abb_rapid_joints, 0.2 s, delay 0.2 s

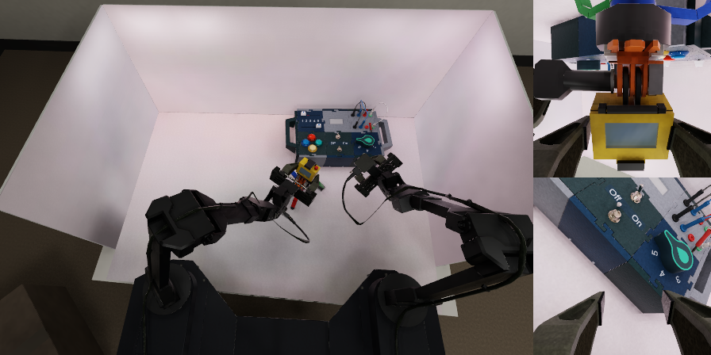R joints -2 7 51 -19 -19 -32, 406 -275 129, 74 12 -66, 56 -64 53, 50. L joints -51 23 35 -23 -41 -167, 362 -71 163, 77 -55 -33, 59 81 0, 60. Camera -13 37 922, 42 2 -91, 4 -100 -1
T_ROB_R: MoveAbsJ [-2.0,7.1,51.3,-19.0,-18.9,-32.1], vmax, fine, tool0;
T_ROB_R: g_MoveTo 49.6;
T_ROB_L: MoveAbsJ [-50.7,22.6,35.4,-23.2,-40.7,-166.6], vmax, fine, tool0;
T_ROB_L: g_MoveTo 60.3;

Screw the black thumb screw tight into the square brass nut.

T_ROB_R: MoveAbsJ [-3.7,10.6,59.7,-32.3,-45.6,-60.1], vmax, fine, tool0;
T_ROB_R: g_MoveTo 50.0;
T_ROB_L: g_MoveTo 49.3;
